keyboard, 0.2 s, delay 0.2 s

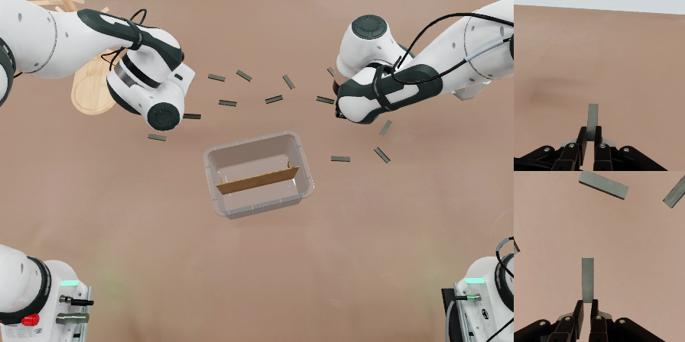R 215 1019 569, 0 100 0, -21 0 -98, 13. L -269 1016 690, -15 64 75, 98 1 20, 13. Camera 1037, -1 93 36, 100 1 0

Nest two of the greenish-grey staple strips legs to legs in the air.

R> a1 r17 s8 k2 q8 j1 x13 L> d7 r25 s12 i2 e6 j3 x13
